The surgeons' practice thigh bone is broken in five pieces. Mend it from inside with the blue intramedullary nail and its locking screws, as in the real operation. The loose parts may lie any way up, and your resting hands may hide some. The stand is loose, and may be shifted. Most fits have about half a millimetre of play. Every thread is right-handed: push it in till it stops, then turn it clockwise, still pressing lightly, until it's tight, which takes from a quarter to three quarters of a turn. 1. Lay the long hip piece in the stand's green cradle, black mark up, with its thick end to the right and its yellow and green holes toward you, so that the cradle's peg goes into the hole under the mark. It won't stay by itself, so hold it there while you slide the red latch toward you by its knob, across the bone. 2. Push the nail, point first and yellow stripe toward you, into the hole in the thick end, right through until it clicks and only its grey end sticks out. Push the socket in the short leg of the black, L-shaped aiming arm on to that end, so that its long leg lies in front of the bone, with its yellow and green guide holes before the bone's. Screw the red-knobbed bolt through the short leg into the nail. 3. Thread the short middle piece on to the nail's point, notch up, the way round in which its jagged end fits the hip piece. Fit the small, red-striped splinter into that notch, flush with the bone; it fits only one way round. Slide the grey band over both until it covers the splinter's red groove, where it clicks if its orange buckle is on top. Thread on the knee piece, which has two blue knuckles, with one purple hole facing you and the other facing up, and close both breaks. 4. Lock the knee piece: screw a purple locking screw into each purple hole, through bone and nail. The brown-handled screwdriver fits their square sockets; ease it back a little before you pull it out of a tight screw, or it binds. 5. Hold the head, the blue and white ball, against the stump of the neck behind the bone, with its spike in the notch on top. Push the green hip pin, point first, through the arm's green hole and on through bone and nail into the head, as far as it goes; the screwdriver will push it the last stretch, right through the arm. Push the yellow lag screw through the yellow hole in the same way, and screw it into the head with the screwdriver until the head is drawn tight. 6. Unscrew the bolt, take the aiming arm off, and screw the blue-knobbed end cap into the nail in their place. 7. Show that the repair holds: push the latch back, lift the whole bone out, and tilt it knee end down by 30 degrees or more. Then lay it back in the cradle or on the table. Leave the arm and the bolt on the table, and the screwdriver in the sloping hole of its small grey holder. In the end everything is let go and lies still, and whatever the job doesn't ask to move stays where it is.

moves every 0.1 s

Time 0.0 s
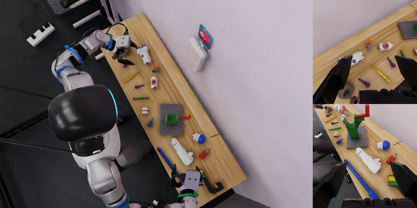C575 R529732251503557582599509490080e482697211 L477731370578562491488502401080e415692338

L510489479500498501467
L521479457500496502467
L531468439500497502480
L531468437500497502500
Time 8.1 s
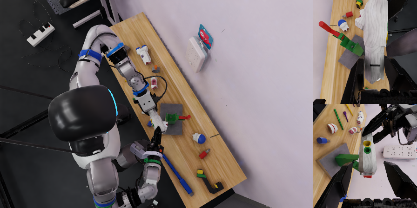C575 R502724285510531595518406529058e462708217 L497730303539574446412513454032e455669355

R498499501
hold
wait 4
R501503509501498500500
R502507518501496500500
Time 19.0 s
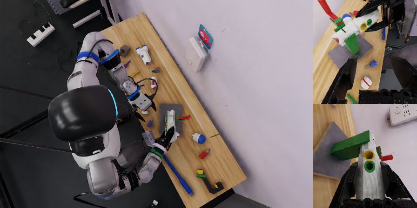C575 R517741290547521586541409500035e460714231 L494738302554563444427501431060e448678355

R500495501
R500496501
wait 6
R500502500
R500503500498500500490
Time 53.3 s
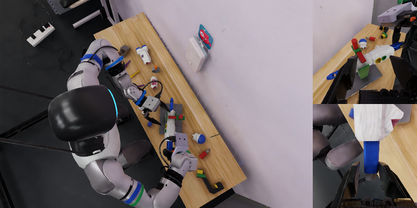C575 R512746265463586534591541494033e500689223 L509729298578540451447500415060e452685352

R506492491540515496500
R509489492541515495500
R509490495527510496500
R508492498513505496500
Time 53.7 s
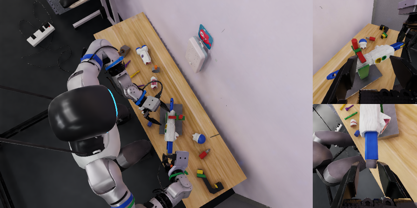C575 R512744263473566570592540497033e489692212 L509729298578540451447500415060e452685352

R505495500503501497500
R501500497
R499501496
R499501496
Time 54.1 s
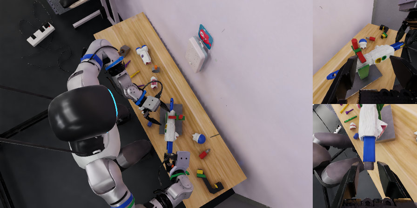C575 R513743263475566571592538498033e489692212 L509729298578540451447500415060e452685352

R499501497
hold
hold
R500502497501502501500
R500503495501503501500
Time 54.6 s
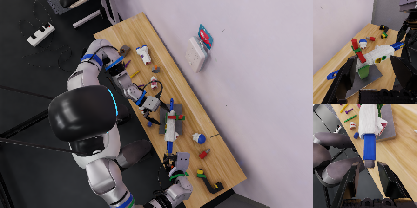C575 R513744262475565571592539496033e488692211 L509729298578540451447500415060e452685352

R501502495
R501501498
R501500499500500500468
R501500499500500500468
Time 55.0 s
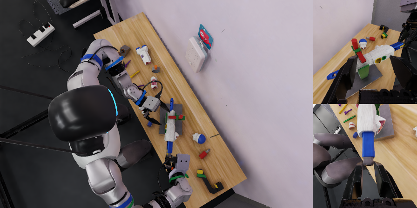C575 R513744261476565572592539495019e488692211 L509729298578540451447500415060e452685352

R500500500500500500482
R500500500500500500483
R500500500500500500483
R500500500500500500483
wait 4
R500498506501499500490
R500497513502499500490
R500497519
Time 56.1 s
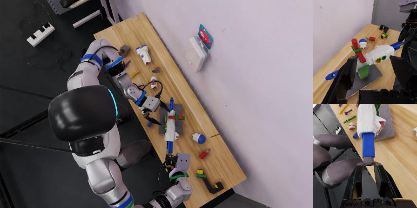C575 R514744262476565572592540495018e488692211 L509729298578540451447500415060e452685352

R500497524
R499497524
R499497524
R499497525
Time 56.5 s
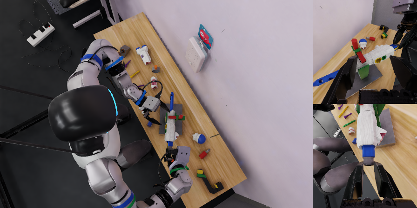C575 R514744269476565572592539495018e490694214 L509729298578540451447500415060e452685352

R499497525
R498497518
R498497511
R498497506
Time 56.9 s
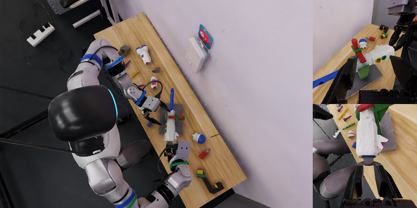C575 R514744273477565572592539494018e491695216 L509729298578540451447500415060e452685352

R498497506
R498497506
R498497504
R499498504
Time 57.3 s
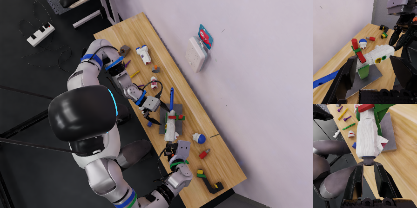C575 R514744273476565572592539495018e491695216 L509729298578540451447500415060e452685352

R499498504
R499498503
R499498503
R499498503
R499498503
R499498503
R499498503
R499498503
R499498503
R499498503
R499498503502499500516
R499498503502499500516
R499499502501500500513
R501502498
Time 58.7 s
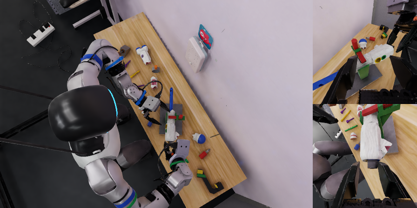C575 R513743275475563573592539497032e491695217 L509729298578540451447500415060e452685352

R501502498
R501502498
R501501498
R501501498
R501501498
hold
R501501498
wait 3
R502498482
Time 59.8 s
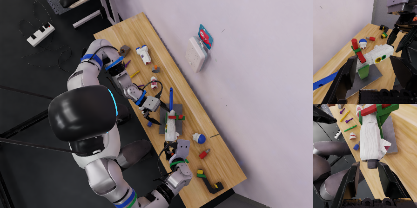C575 R514743274476563574592539497033e491695216 L509729298578540451447500415060e452685352

R503494466498500500500
R508496461494494494524
R513499466490487487524
R516507474485477480513
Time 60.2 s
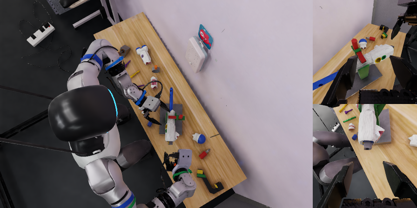C575 R517741263476570567595531503055e491690212 L509729298578540451447500415060e452685352

R517514476480472475500
R518518479478470473500
R518519478478469472500
R520518478478469472500
